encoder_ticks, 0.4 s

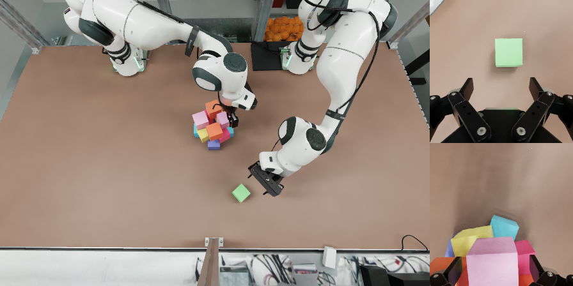R joints 30 47 36 -73 -28 112 -43, 435 75 161, 1 -1 -100, 94 35 0, 88. L joints -12 44 -14 -87 -7 152 35, 741 194 123, 27 -33 -90, -76 -65 1, 88. Camera 830 28 935, -33 -2 -94, 0 100 -2
2392,2584,2452,1221,1728,3319,1561,88,1911,2549,1894,1064,1970,3775,2449,88

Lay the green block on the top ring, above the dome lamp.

2257,2424,2504,1043,1789,3337,1511,88,1824,2688,1943,1263,1990,3726,2381,88
